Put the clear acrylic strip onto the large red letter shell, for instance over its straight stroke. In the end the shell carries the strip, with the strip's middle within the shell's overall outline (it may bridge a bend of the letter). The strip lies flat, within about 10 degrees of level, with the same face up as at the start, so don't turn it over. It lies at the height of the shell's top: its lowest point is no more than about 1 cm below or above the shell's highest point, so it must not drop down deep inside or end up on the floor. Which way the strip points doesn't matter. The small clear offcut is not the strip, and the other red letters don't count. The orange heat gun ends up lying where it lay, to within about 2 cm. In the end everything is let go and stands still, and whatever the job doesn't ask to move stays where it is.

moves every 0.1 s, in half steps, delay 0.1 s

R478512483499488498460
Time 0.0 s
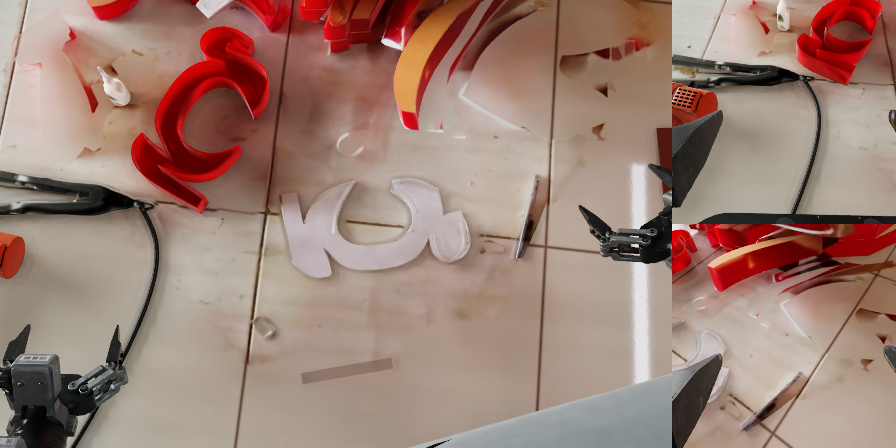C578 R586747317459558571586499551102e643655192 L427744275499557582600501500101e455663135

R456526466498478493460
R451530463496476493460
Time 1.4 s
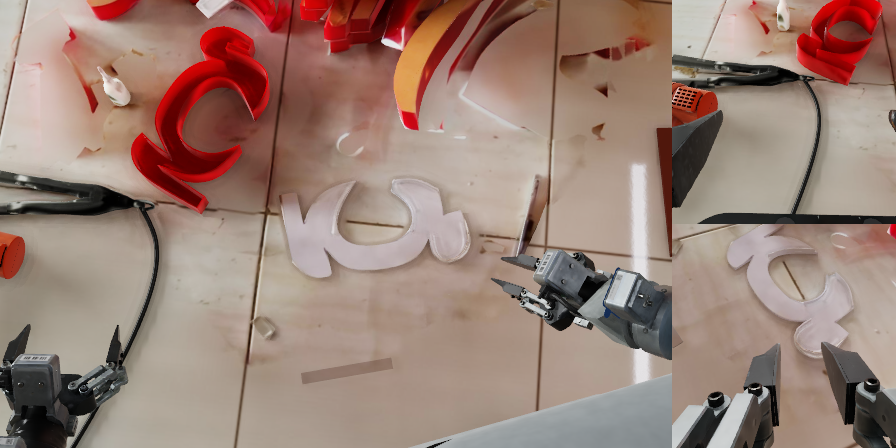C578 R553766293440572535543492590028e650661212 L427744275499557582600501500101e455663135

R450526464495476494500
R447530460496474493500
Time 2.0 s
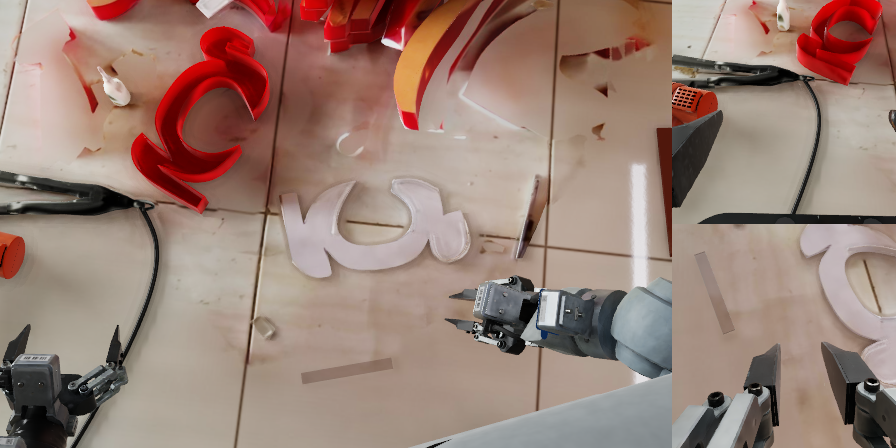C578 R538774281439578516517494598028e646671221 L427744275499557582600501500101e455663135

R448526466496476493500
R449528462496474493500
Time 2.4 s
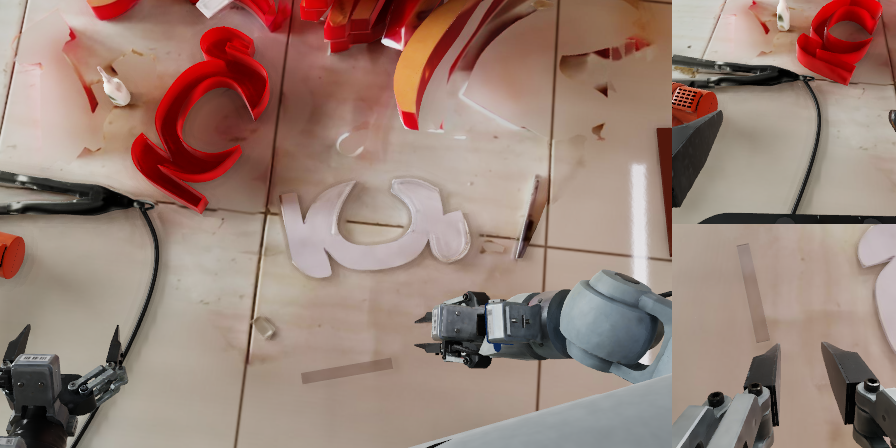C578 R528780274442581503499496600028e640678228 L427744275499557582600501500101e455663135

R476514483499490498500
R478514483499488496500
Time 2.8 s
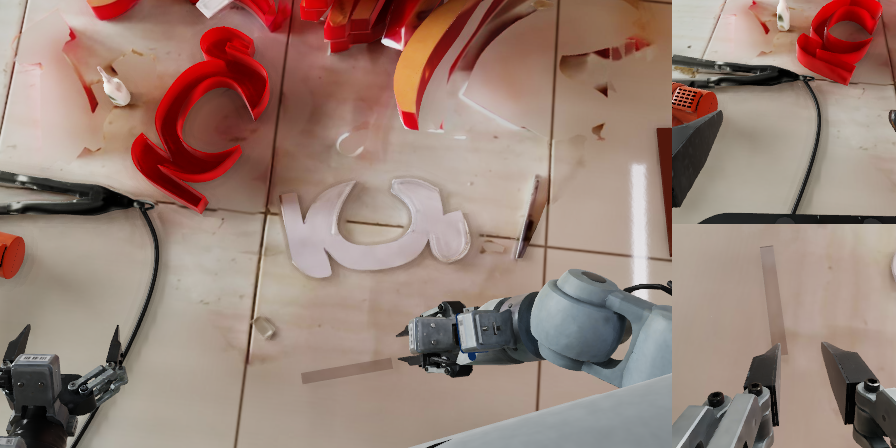C578 R523783270444583497490497599028e636683232 L427744275499557582600501500101e455663135

R485510487499494498500
R486508490499494498500
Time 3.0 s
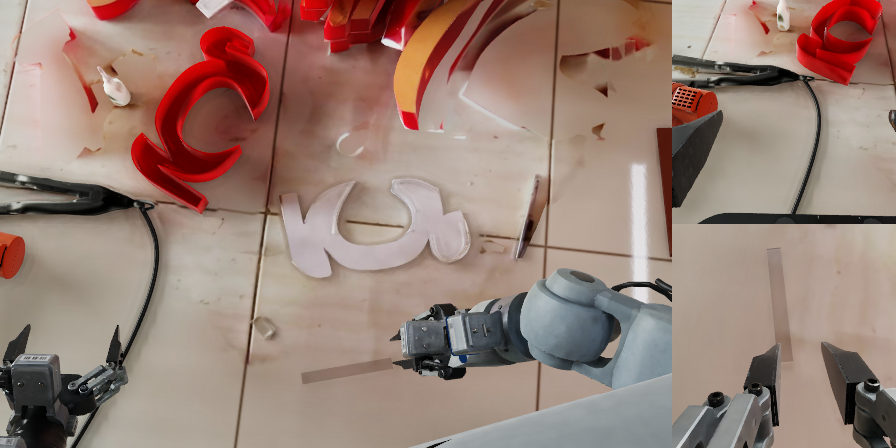C578 R521784269445583495488497599028e635684233 L427744275499557582600501500101e455663135

R488508492499494498500
R486506492498494499500e484514497
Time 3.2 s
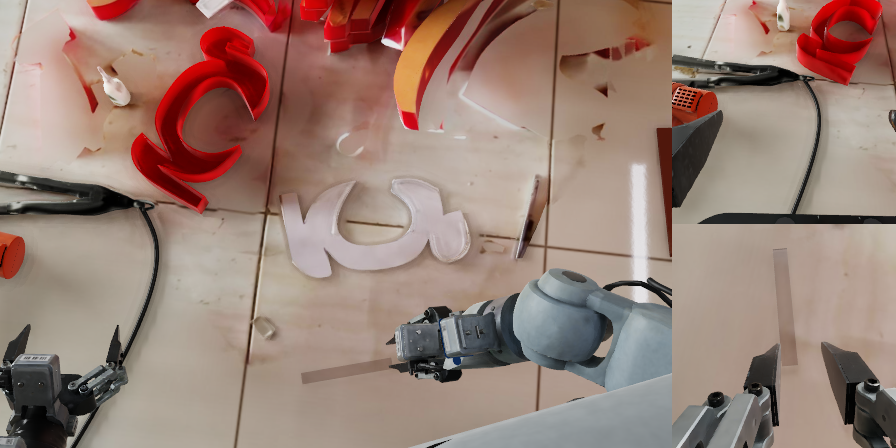C578 R520785268445584494486498599028e634685234 L427744275499557582600501500101e455663135

R488506492500494500500e483514493
R489506495501496498500
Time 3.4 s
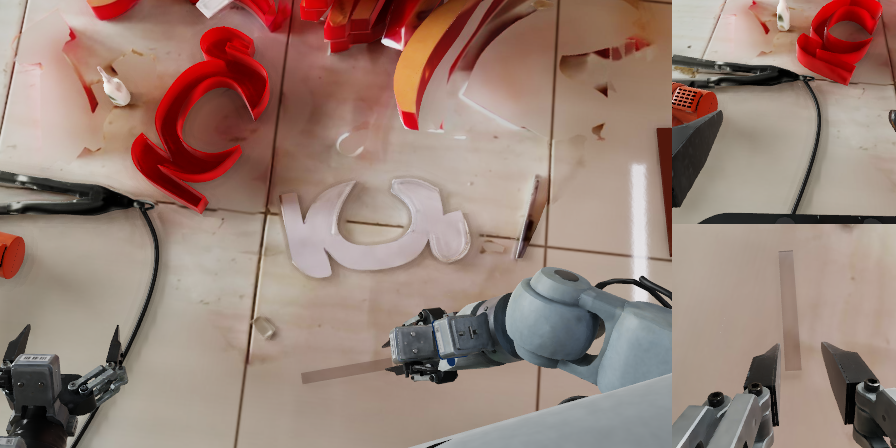C578 R519785267446584492483498599028e632686234 L427744275499557582600501500101e455663135

R495504496
R496500499
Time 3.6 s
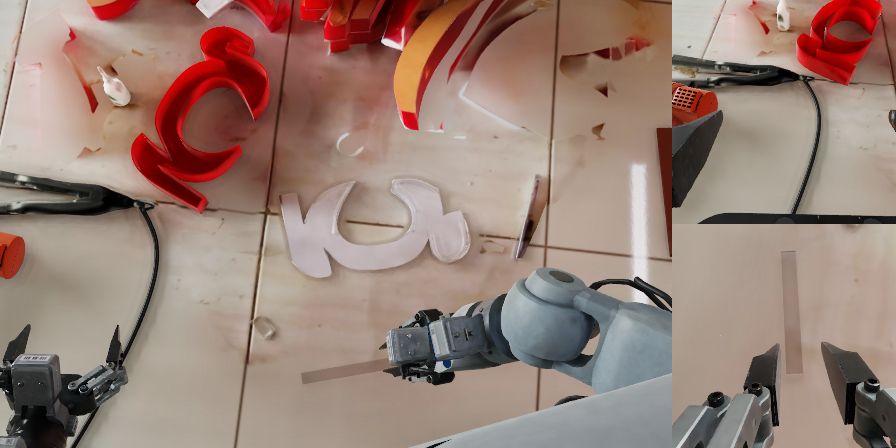C578 R518786266447584492482498598028e631687233 L427744275499557582600501500101e455663135

hold
hold
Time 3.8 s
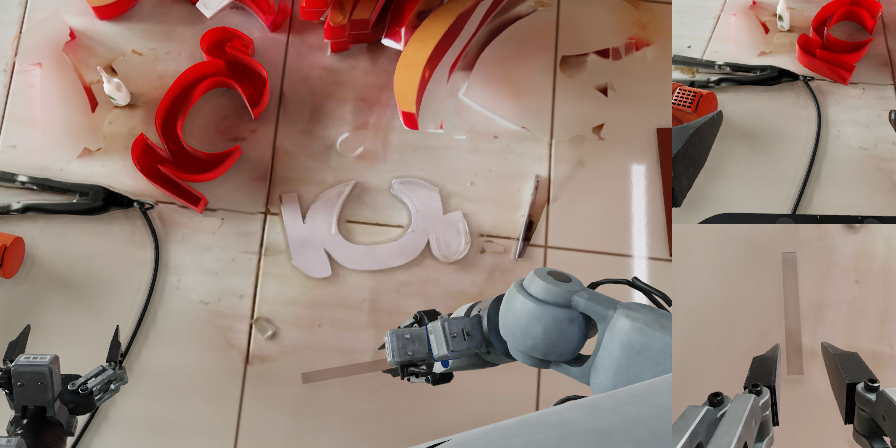C578 R518786266447584492482499598028e631688234 L427744275499557582600501500101e455663135

R489526495
R481546492
R482550491
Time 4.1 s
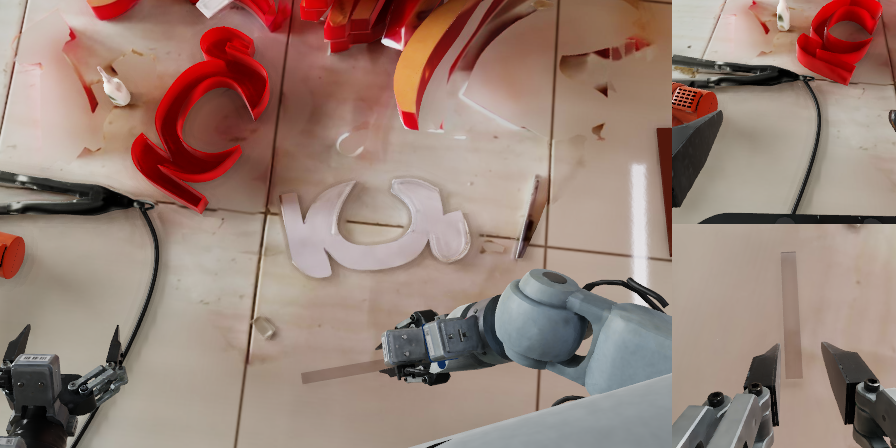C578 R516788266447584492482498598028e629689233 L427744275499557582600501500101e455663135

R487542494
R491532495
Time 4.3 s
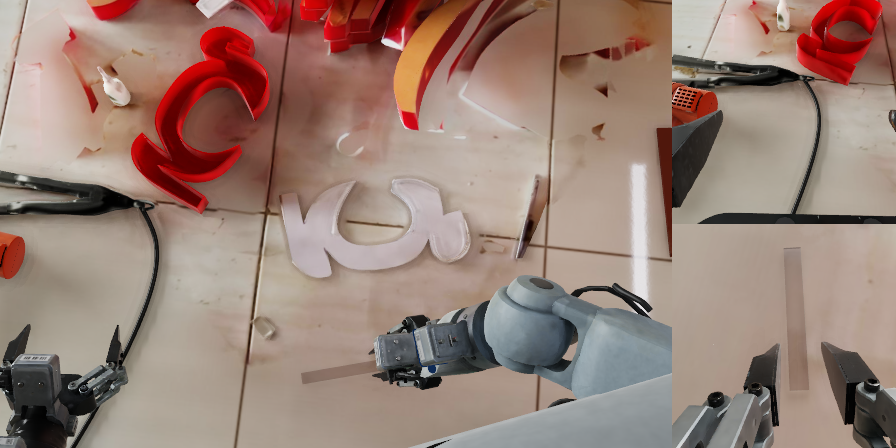C578 R515793265447584491482498598028e626691233 L427744275499557582600501500101e455663135

R495526496
R498522499
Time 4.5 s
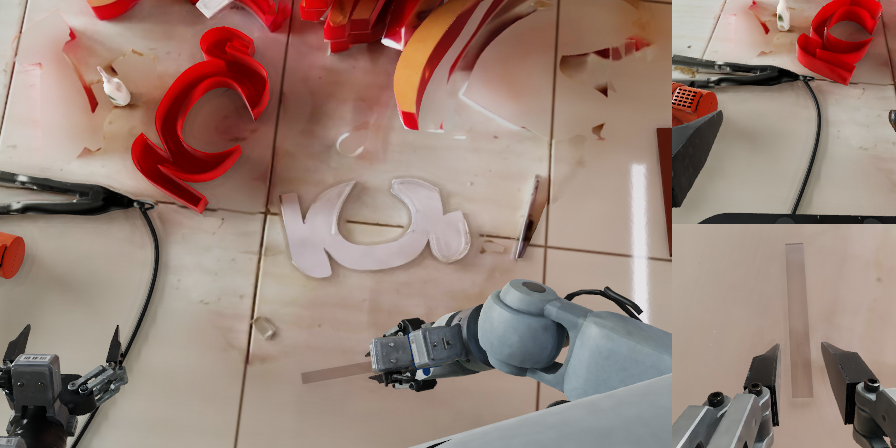C578 R514796265447584491482499598028e625692233 L427744275499557582600501500101e455663135

R498518499
R498516499
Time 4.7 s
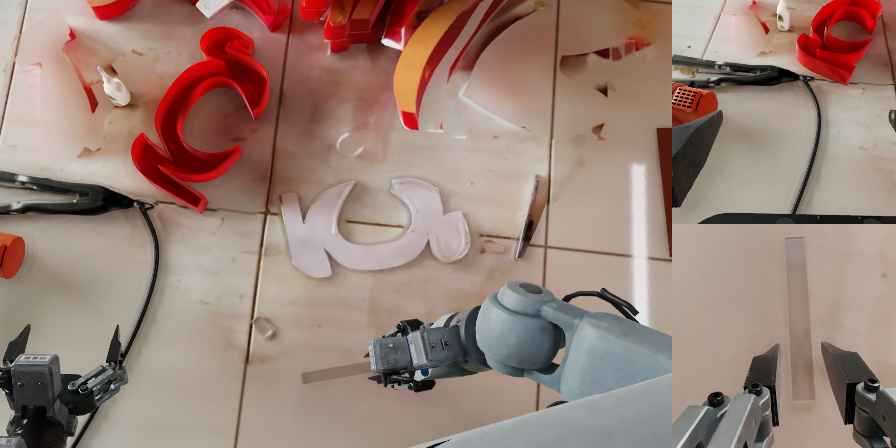C578 R514798264447584491482499598028e624692233 L427744275499557582600501500101e455663135

R498516501
R498512501
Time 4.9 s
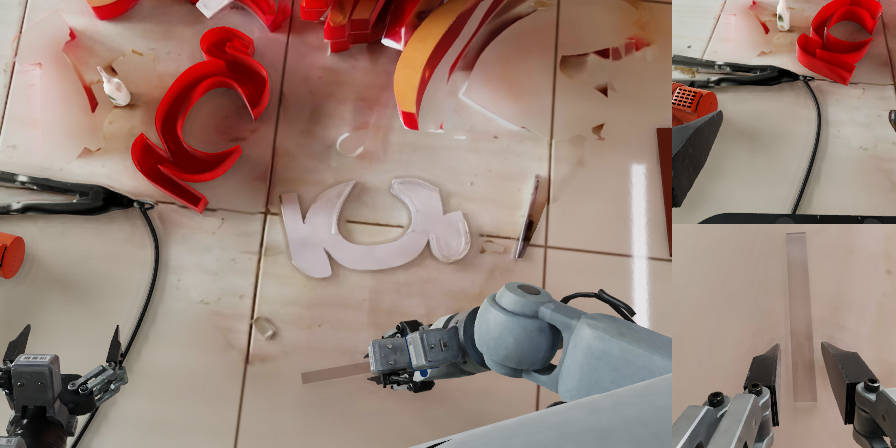C578 R514799264447584491482499598028e623693233 L427744275499557582600501500101e455663135

R499510502e492504491
R498510499e492504491
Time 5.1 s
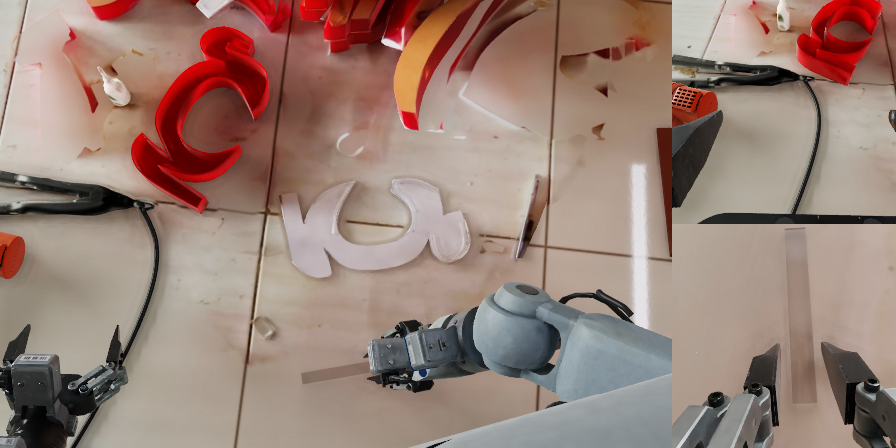C578 R513801265447584491482499598028e622693233 L427744275499557582600501500101e455663135

R500508500
R502504501
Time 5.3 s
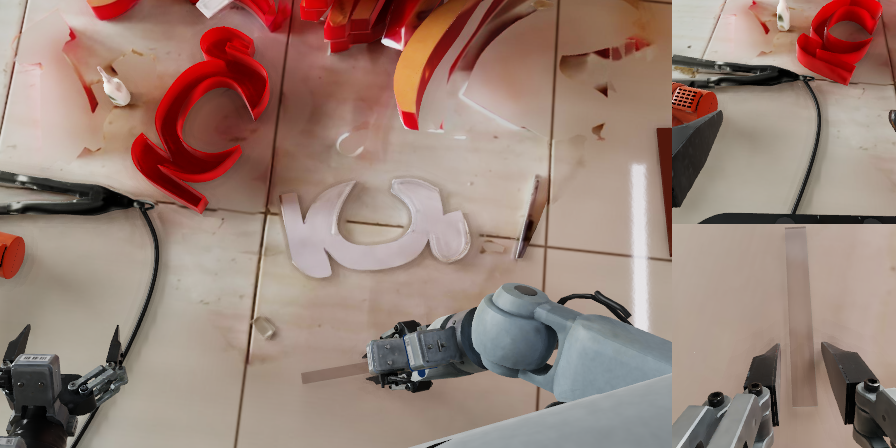C578 R513801264447584491482498598028e622694232 L427744275499557582600501500101e455663135

R502504501
R502504501
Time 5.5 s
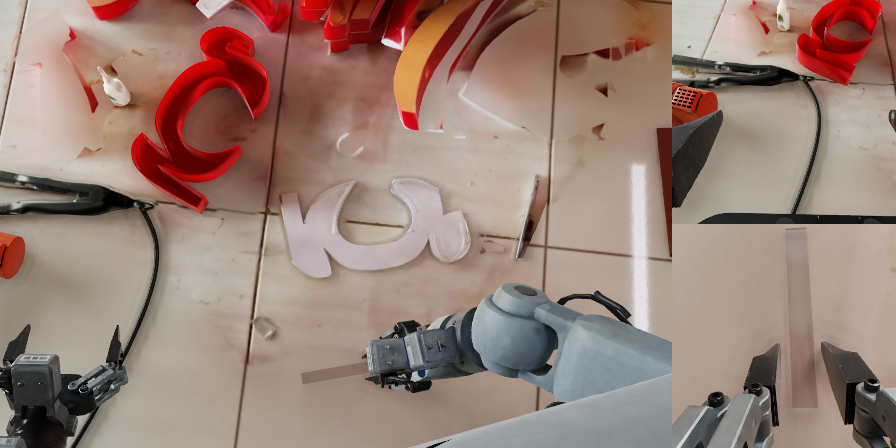C578 R513801264446584491482498598028e622694232 L427744275499557582600501500101e455663135

R504504501
R504504501
R504504501
R504504501
R504504501
R504504501
R504504501
R504504501
R504504501
R504504501500502500471
R504504501500502500471
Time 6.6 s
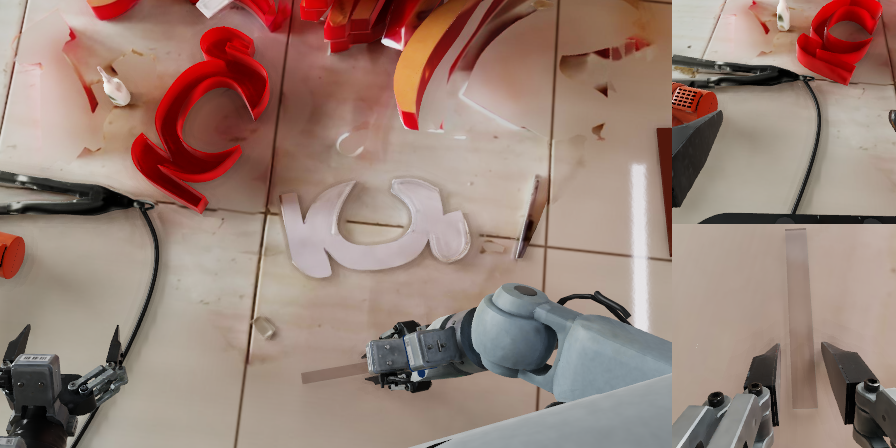C578 R513801264446584491482498598024e622694232 L427744275499557582600501500101e455663135

R503504503500500500481
R503502503500500500486
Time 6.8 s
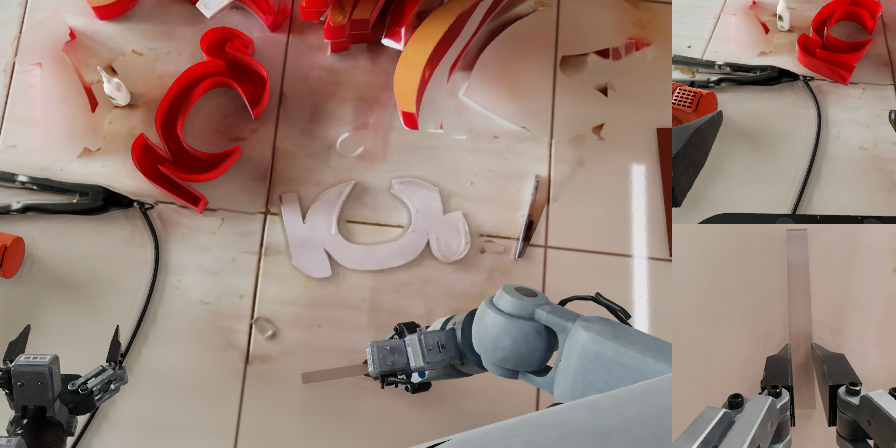C578 R513801264446584491482498598015e622694232 L427744275499557582600501500101e455663135

R503502503501500498486
R503502503501502498486
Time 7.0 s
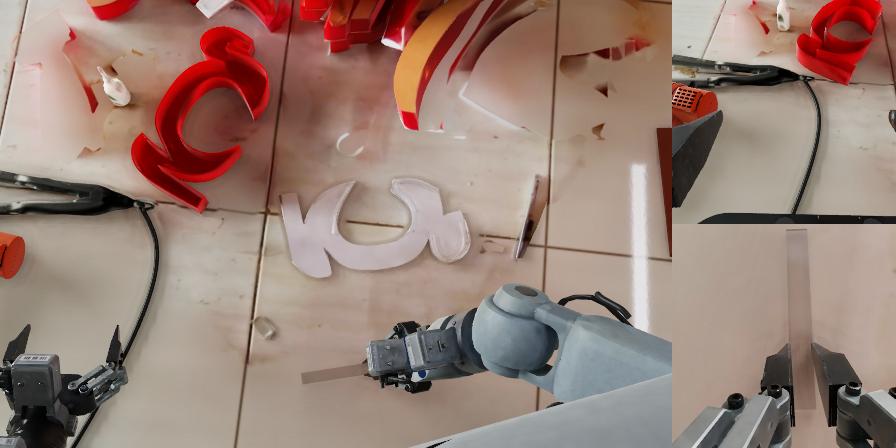C578 R513801264446584491482499598015e622694232 L427744275499557582600501500101e455663135

R503480503
R503458505
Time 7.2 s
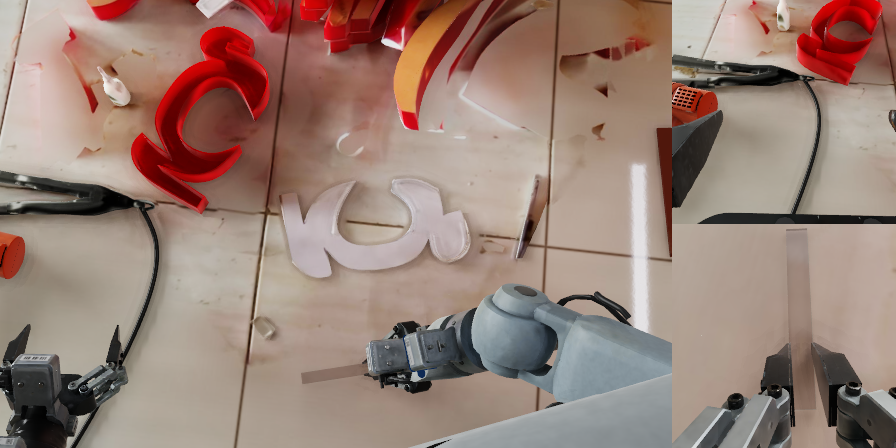C578 R513801264447584491482499598015e622694232 L427744275499557582600501500101e455663135

R487418517
R473390529
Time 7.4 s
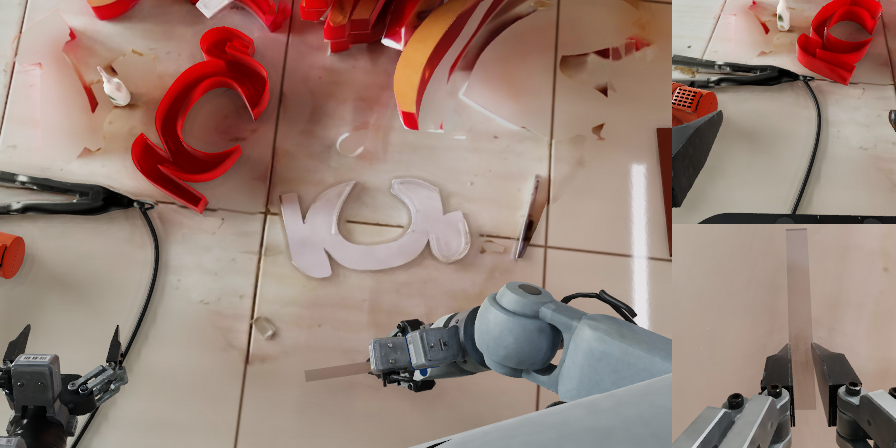C578 R514797265448585492483499598015e624693232 L427744275499557582600501500101e455663135

R465410540
R468448537
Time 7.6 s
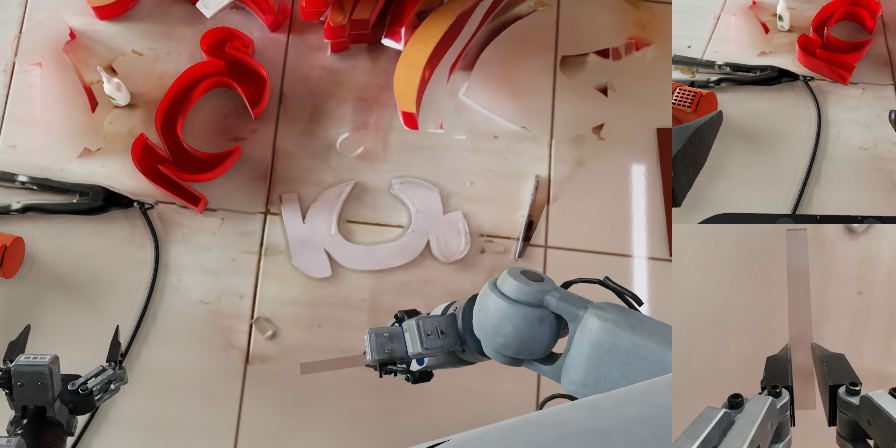C578 R512787268448585491483499598015e625692234 L427744275499557582600501500101e455663135

R478476527e480512505
R477480520e478514498
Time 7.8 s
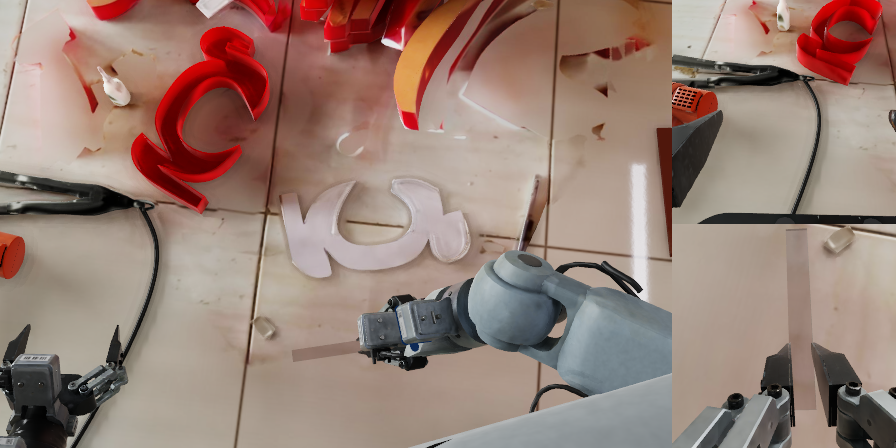C578 R510784271447585492482499598015e624693236 L427744275499557582600501500101e455663135

R482482520
R487486515
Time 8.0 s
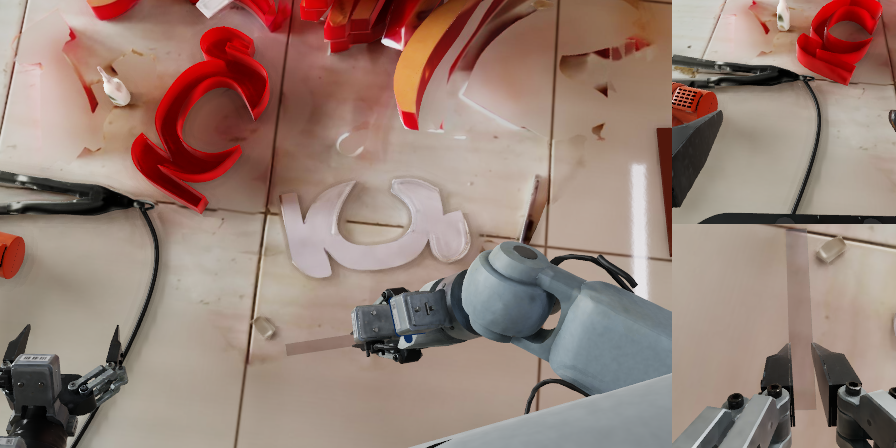C578 R508782273447585492482499598015e622694236 L427744275499557582600501500101e455663135

R488486513
R486488511
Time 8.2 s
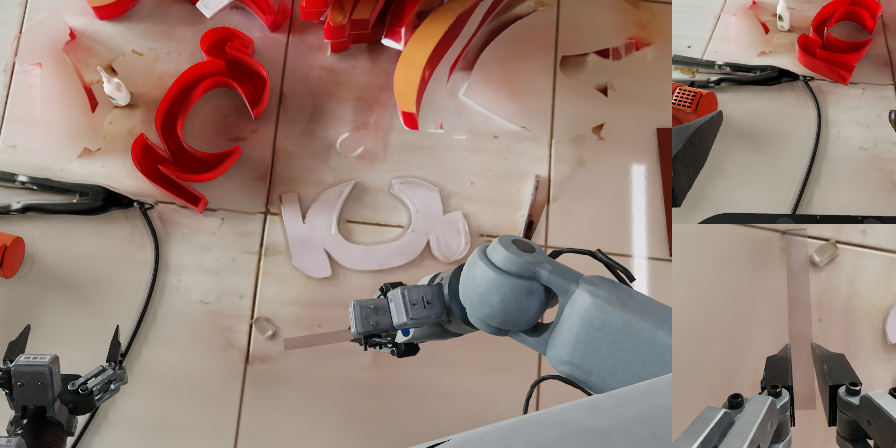C578 R507782275447585492483499598015e621694236 L427744275499557582600501500101e455663135

R486488511e484510491
R488488511e481510486
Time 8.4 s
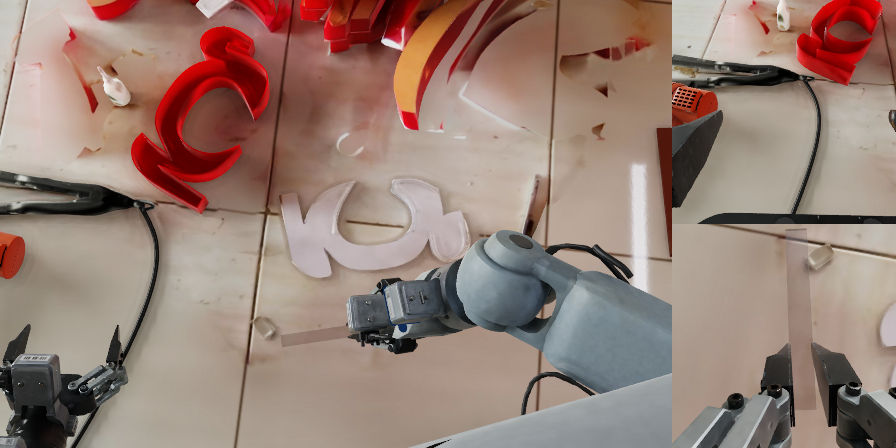C578 R506781276447585492483498598015e620695237 L427744275499557582600501500101e455663135

R490490505
R495494503
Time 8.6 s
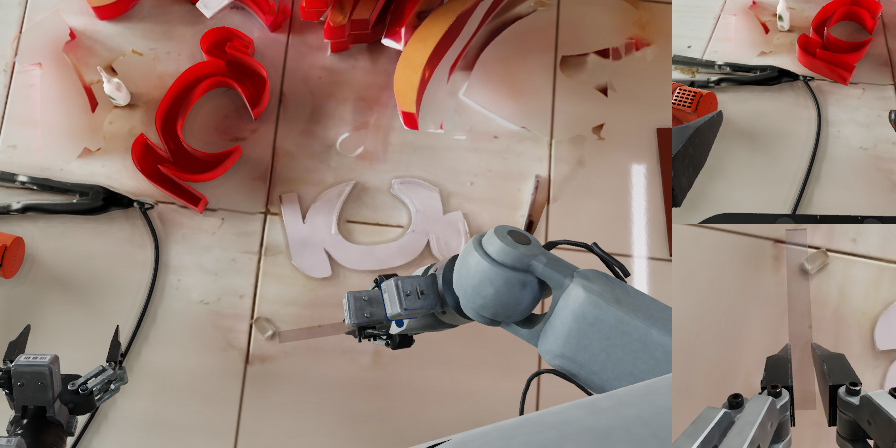C578 R506780277447584492483498598015e619696236 L427744275499557582600501500101e455663135

R496496499
R496496499
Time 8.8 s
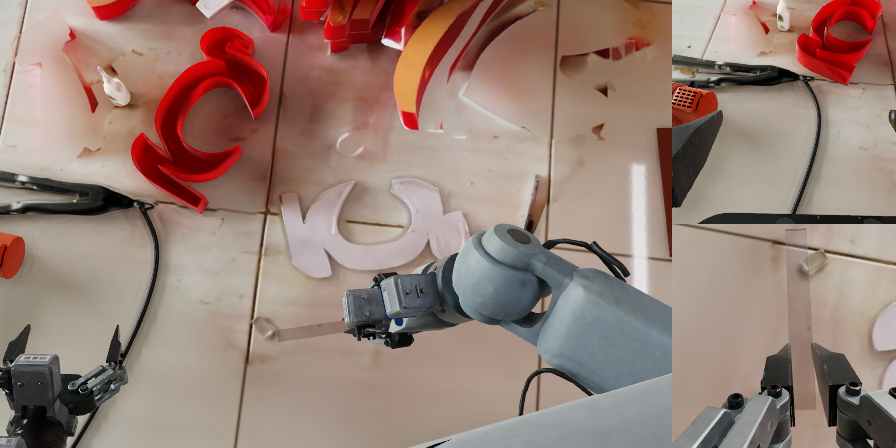C578 R505780277447584492483499598015e618696235 L427744275499557582600501500101e455663135

R496496499
R496496499
R498496499
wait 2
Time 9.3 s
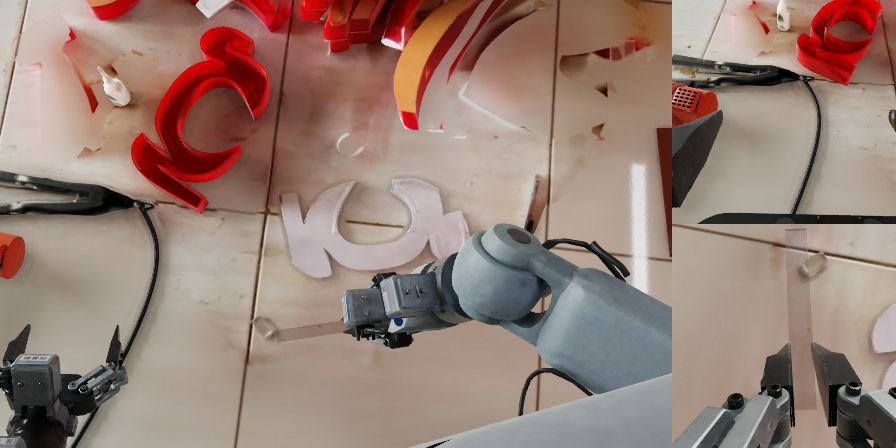C578 R505779277447584492482498598015e618696235 L427744275499557582600501500101e455663135

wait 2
R495500503e498502506
R478500512499504504490e491504516
R453498524497508510490e481510530
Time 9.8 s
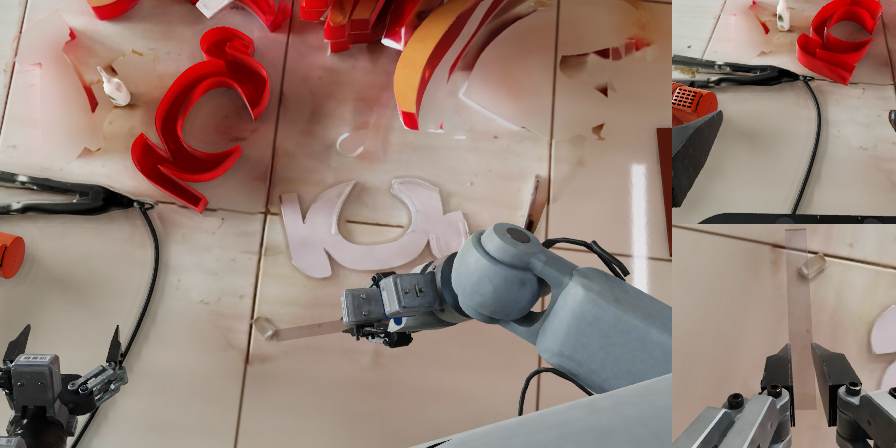C578 R504779278446584492483498599015e618696236 L427744275499557582600501500101e455663135

R435498535495512511490e471514543
R421496548495514511490e460514557
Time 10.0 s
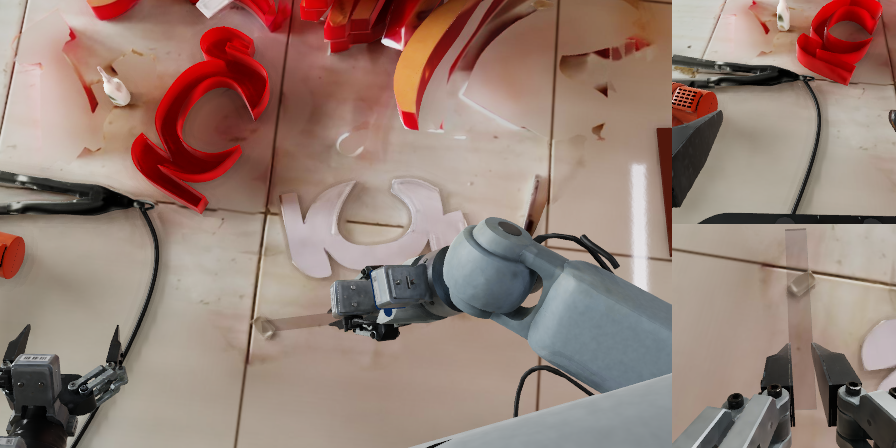C578 R499778280442581493487499599015e616697239 L427744275499557582600501500101e455663135

R414496560495518511490e454514570
R411498570495520509490e448510578
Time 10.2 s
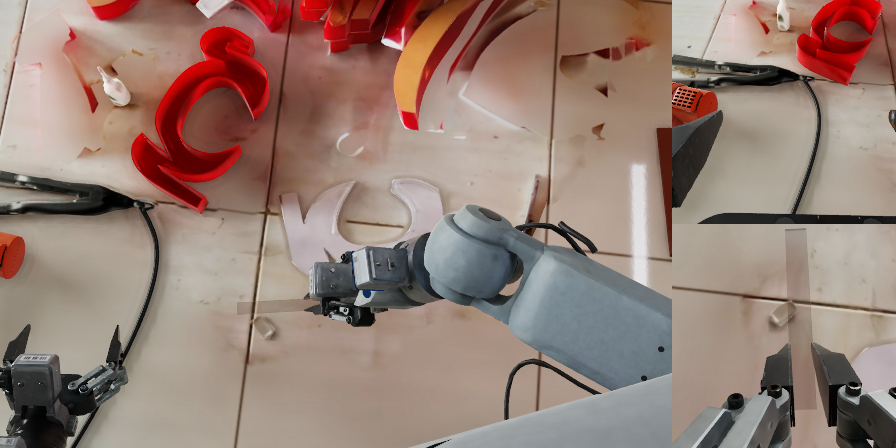C578 R490777285438578495493501600015e612698245 L427744275499557582600501500101e455663135

R414504579496520505490e444504586
R418504586495522503490e439498593
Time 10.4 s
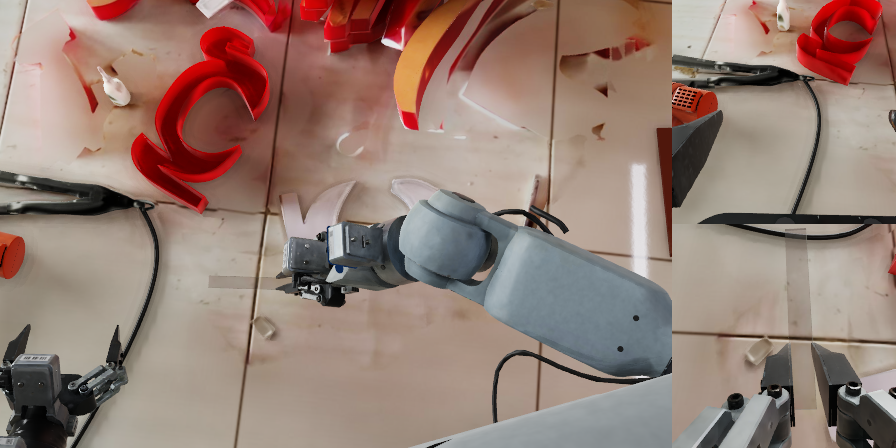C578 R480777292435576498500503600015e607699253 L427744275499557582600501500101e455663135

R430508596496522499490e438490597
R443510602498524493490e436482596
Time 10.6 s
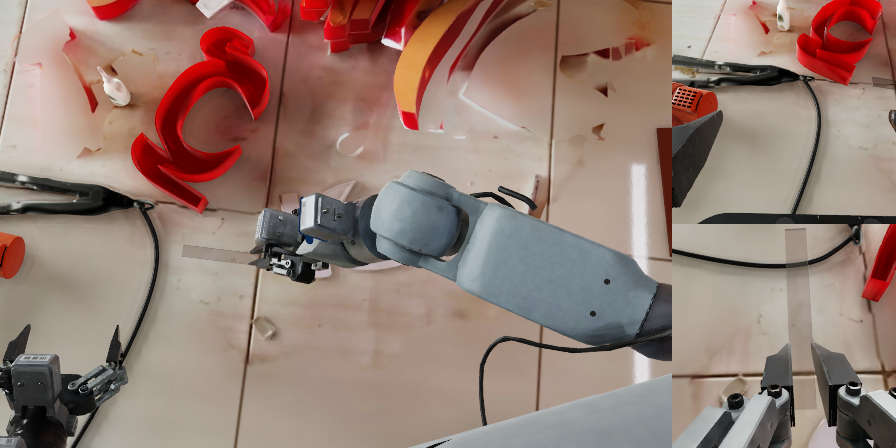C578 R472776301434575502509506599015e601699262 L427744275499557582600501500101e455663135

R454512605501524490490e438474592
R467510607501522488490e441468589
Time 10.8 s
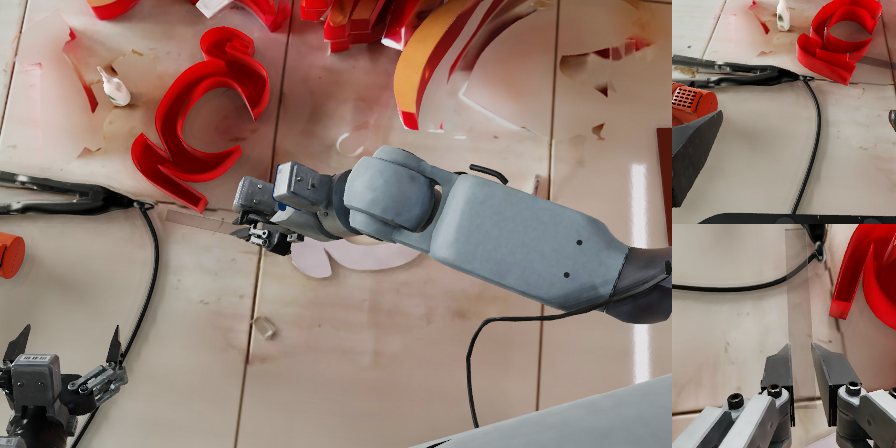C578 R466777311436576507518507598015e594697272 L427744275499557582600501500101e455663135

R481508607503522484490e445464582
R492506604505520483490e450462571
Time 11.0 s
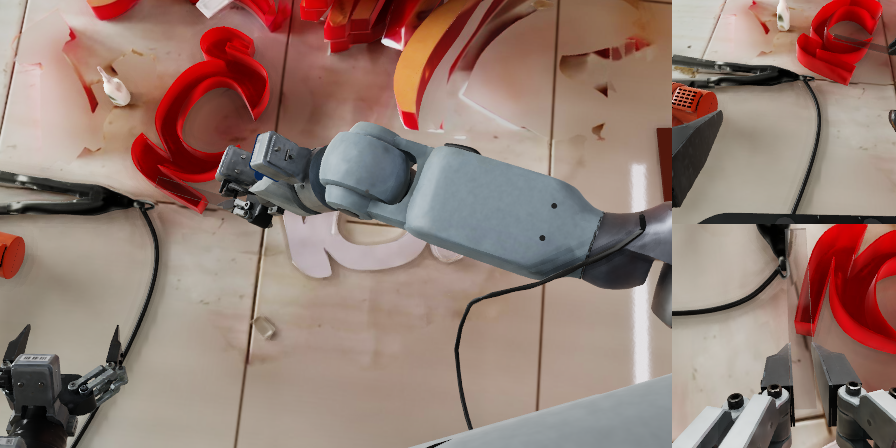C578 R463777321439579512526506596015e589694280 L427744275499557582600501500101e455663135

R498502591506516485490e457464560
R506500579506514487490e467468549
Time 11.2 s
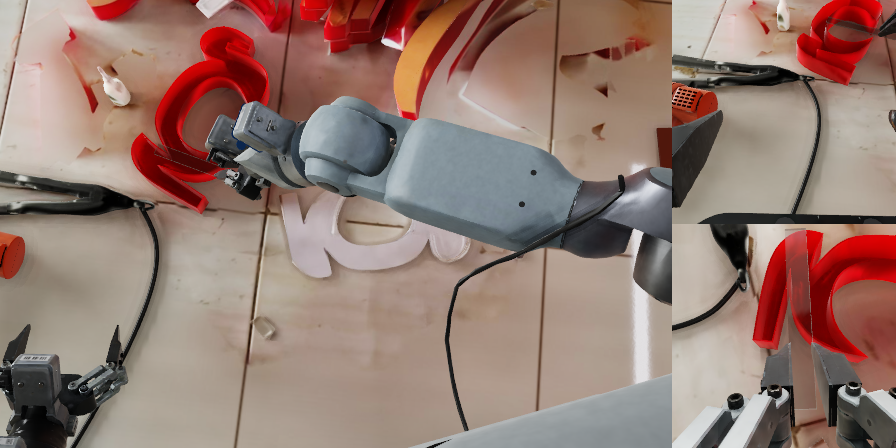C578 R462777331444581517533503594015e584690287 L427744275499557582600501500101e455663135

R507500560503512488490e475474534
R504500535502506494490e484484520
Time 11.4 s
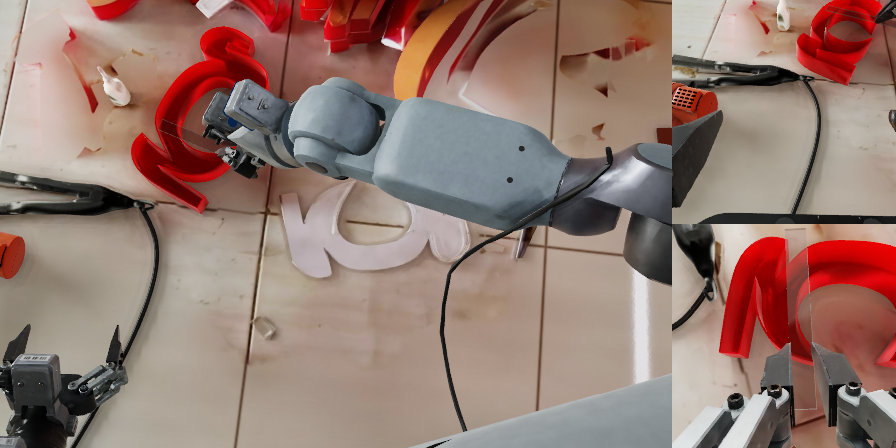C578 R462777338449583521538500593015e581687291 L427744275499557582600501500101e455663135

R504502514e495494509
R505504504
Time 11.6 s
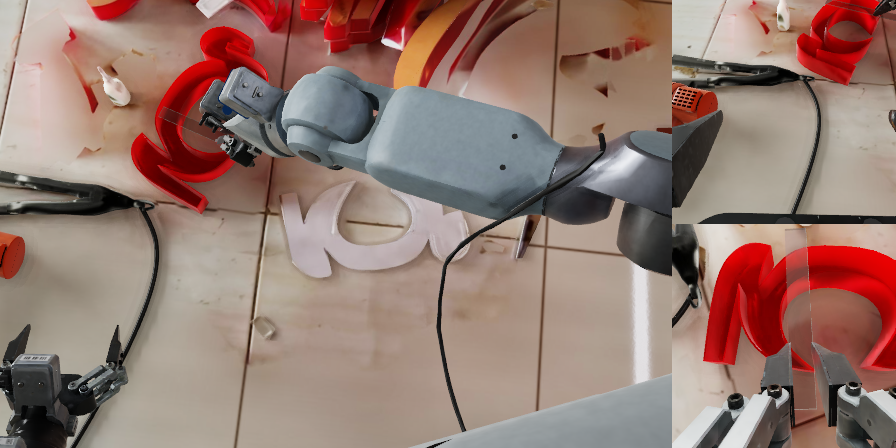C578 R462776341450584522539499592015e579686293 L427744275499557582600501500101e455663135

R504504501
R504504501
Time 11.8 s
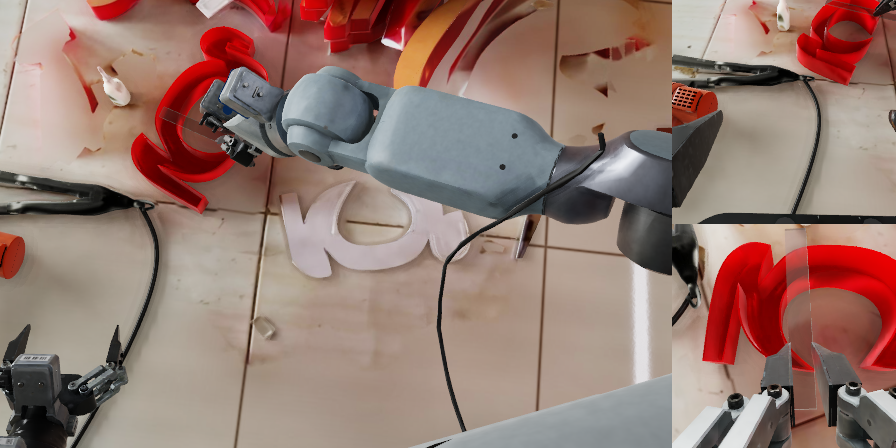C578 R462777341450584522539499592015e579686293 L427744275499557582600501500101e455663135

R504502501
hold
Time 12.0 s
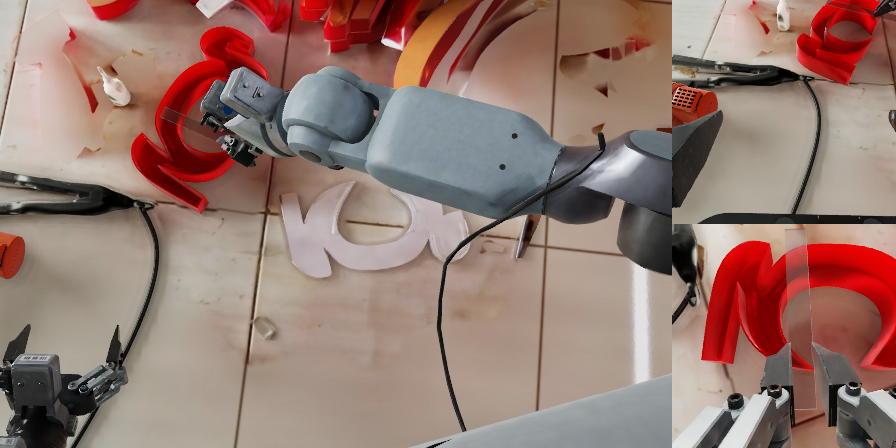C578 R463777341450584522539499592015e579686293 L427744275499557582600501500101e455663135

hold
hold
hold
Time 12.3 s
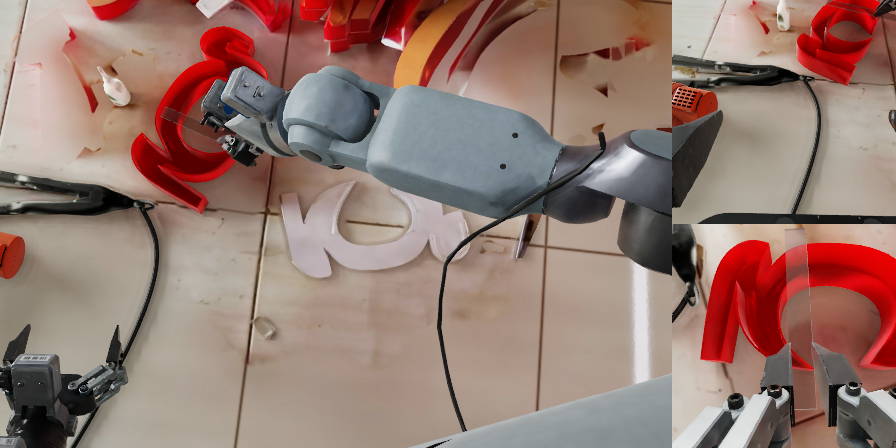C578 R463777341450584522539499592015e579686293 L427744275499557582600501500101e455663135

R496522501
R491540502
R490546499
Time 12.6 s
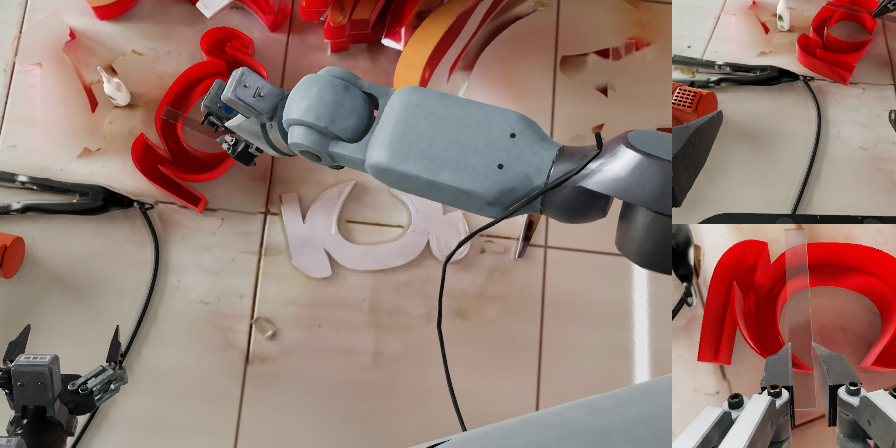C578 R462779341450584522539499592015e578686293 L427744275499557582600501500101e455663135

R494538500e475488514
R494532498e480484519
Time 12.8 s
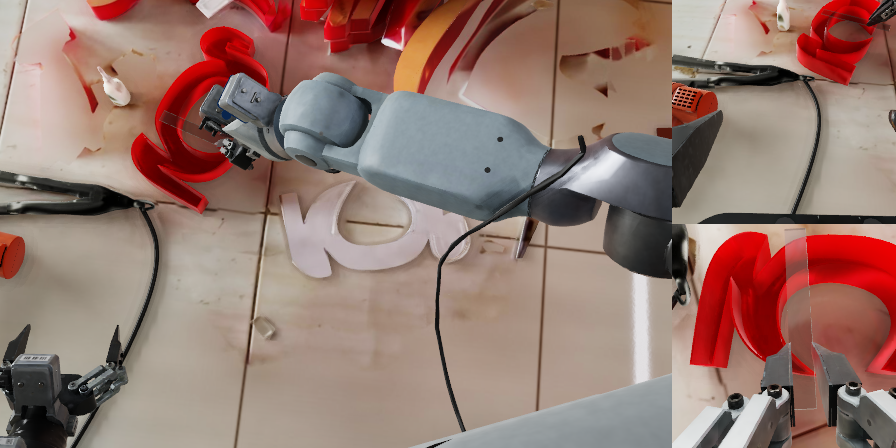C578 R461783341450584522539500592015e575686293 L427744275499557582600501500101e455663135

R496524505
R496518501
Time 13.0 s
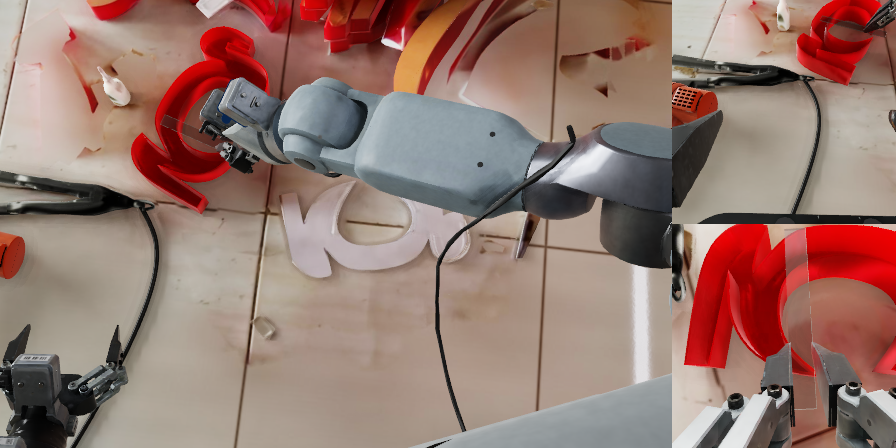C578 R461786341450584522539499592015e574684294 L427744275499557582600501500101e455663135

R496514499
R498514499e488490511
